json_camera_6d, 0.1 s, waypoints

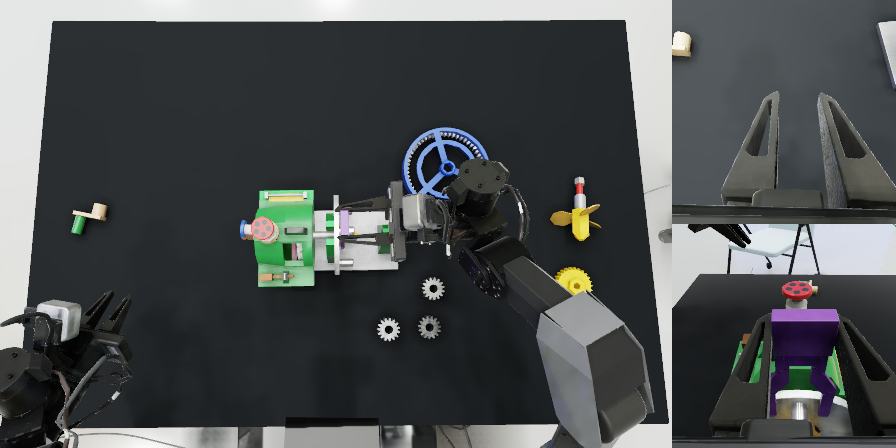R 11 0 614, -100 3 -1, -3 -99 13, 34. L -324 114 653, 16 -67 72, 98 16 -7, 21. Camera 853, 0 -14 -99
{"right": {"position": [0.011, 0.000, 0.614], "rotation": [0.007, -0.135, -0.991, -0.032, -0.990, 0.135], "gripper": 0.034}, "left": {"position": [-0.324, 0.114, 0.653], "rotation": [0.068, -0.721, -0.690, 0.984, 0.162, -0.073], "gripper": 0.021}}

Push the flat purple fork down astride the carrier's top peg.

{"right": {"position": [0.013, 0.000, 0.622], "rotation": [0.000, -0.138, -0.990, -0.024, -0.990, 0.138], "gripper": 0.000}, "left": {"position": [-0.332, 0.118, 0.654], "rotation": [0.084, -0.714, -0.695, 0.986, 0.159, -0.044], "gripper": 0.021}}
